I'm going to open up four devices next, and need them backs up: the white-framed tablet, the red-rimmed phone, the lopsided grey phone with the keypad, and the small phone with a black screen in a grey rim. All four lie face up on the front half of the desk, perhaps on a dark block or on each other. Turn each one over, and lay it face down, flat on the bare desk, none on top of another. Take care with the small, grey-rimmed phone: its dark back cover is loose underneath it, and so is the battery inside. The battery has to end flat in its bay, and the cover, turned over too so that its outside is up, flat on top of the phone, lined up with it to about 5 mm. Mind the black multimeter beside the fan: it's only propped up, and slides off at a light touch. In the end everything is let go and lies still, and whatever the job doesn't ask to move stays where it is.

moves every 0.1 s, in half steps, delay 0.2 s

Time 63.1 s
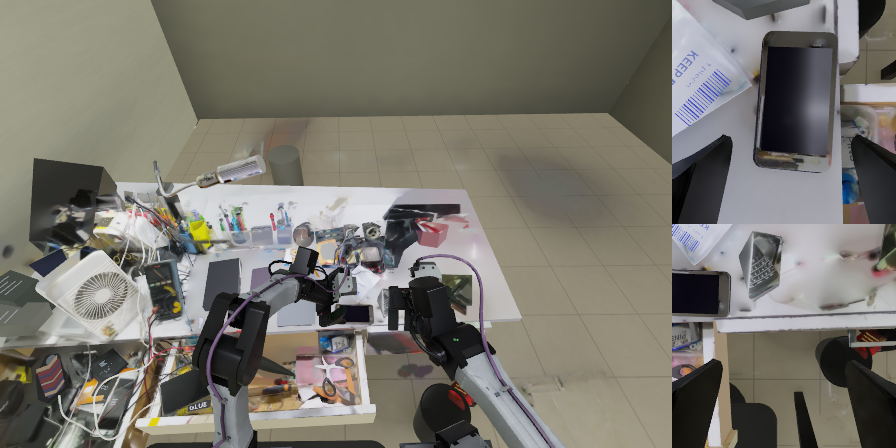C547 R541680346500565576600501499087 L500711364580560508505507400084

L537462498506512483500
L532458502507512485500
L530452505509510483500
L527452505509510483500
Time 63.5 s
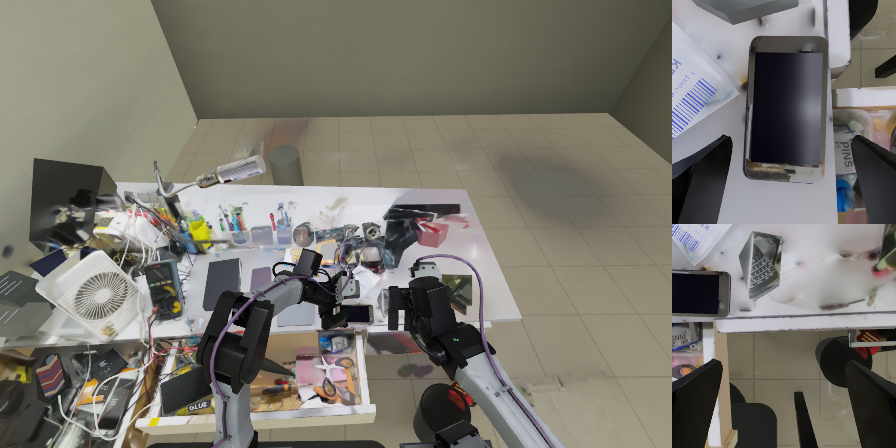C547 R541680346500565576600501499087 L502713363580560505502506400084

L527452505509508483500
L527452505509508483500
L525454506507508485500
L520458509507506487500
L514464509507504490500
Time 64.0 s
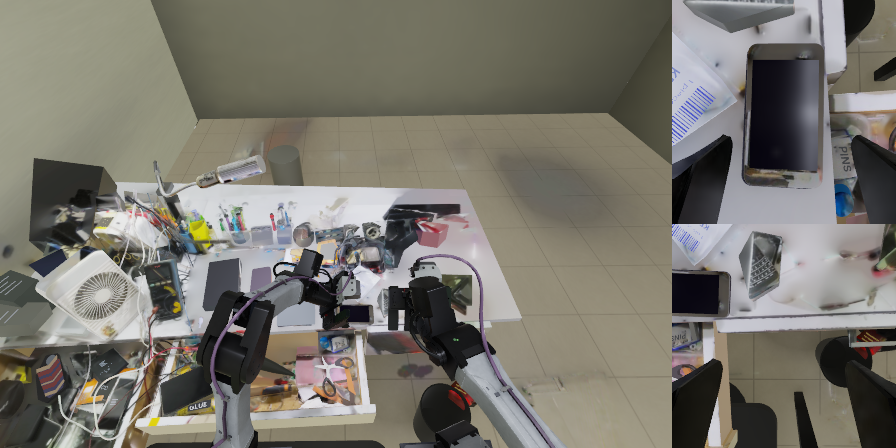C547 R541680346500565576600501499087 L503712362581558504501506400084

L506478503506502494500
L500486500
L499488501
L497492500
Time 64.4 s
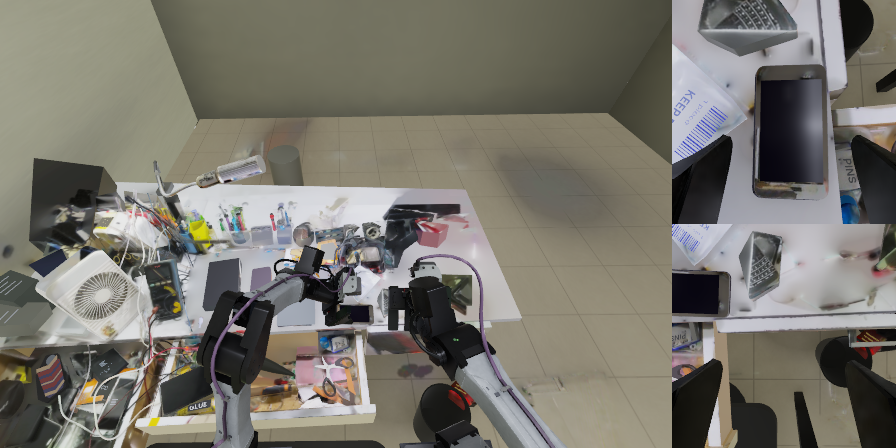C547 R541680346500565576600501499087 L506708363584554503499508400084

L497496500
hold
L497504497
L497506497
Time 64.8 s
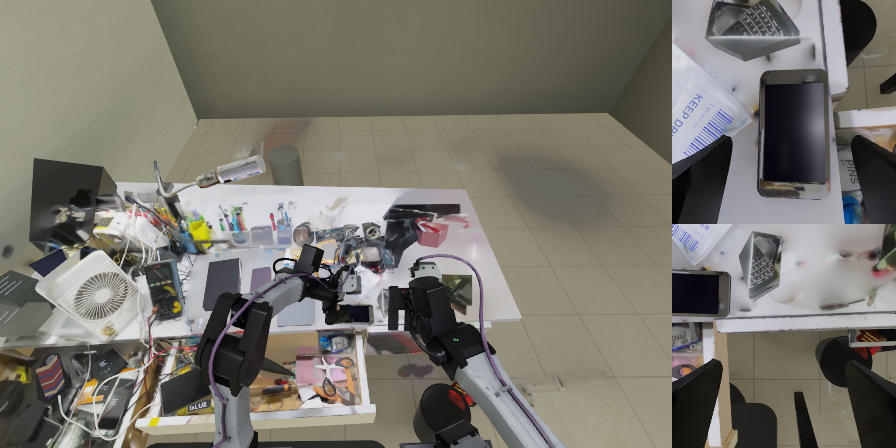C547 R541680346500565576600501499087 L506706364585553504499510401084

L497506497
L497506497
L497506497
L497506497
L499504499
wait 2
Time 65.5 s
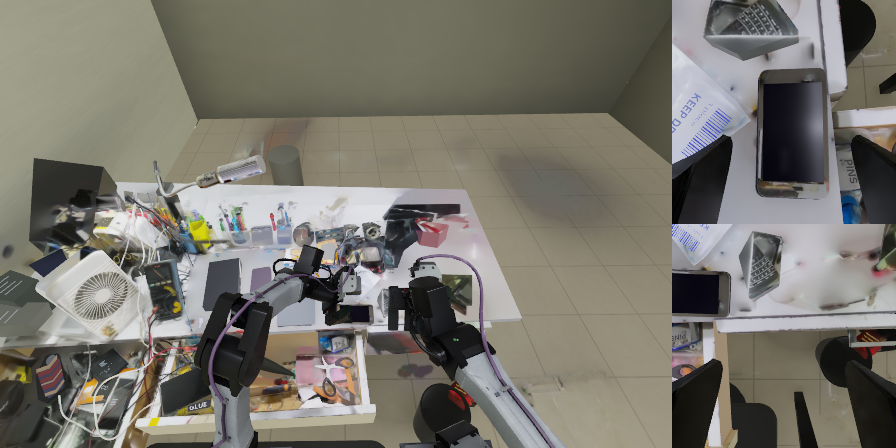C547 R541680346500565576600501499087 L506707363585553504499510400084

hold
L493514504496500501500
L490526507493500504500
L489536508490502504500
L490546507486502505500
L490546504484500504500
L489548503483498505500
